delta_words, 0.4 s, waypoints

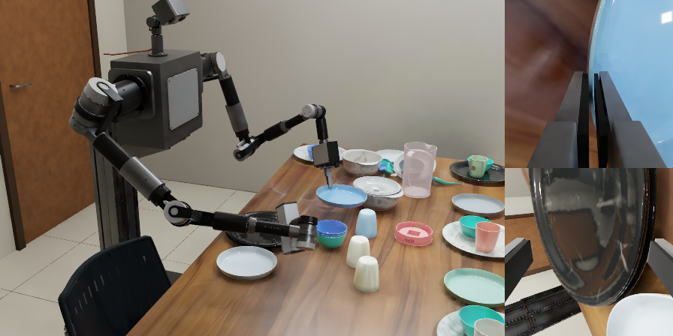R 87 828 1643, -24 54 81, 15 84 -52, 60. L 304 811 2034, 13 91 -40, 29 -42 -86, 2. Camera 907, 0 34 94, 100 0 0

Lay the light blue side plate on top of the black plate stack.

R right 4 up 13 near 14 tipaway 0 open 10 L right 1 up 17 tipaway 0 close 2
